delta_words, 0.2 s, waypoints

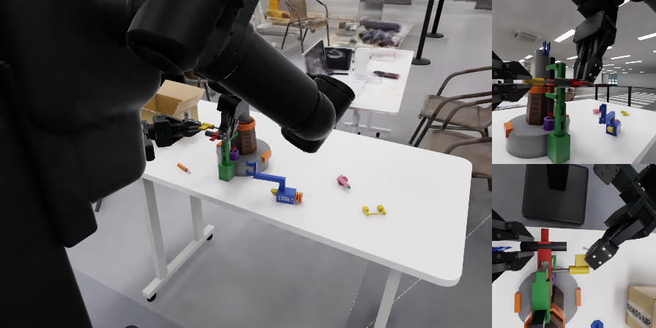R -54 452 896, -23 97 12, 48 1 87, 16. L -148 466 972, 96 0 28, 0 100 -1, 6. Camera 631, 0 52 85, 100 1 0

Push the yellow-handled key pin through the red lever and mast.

R right 0 tipaway 0 close 16 L right 5 near 4 tipaway 0 close 6
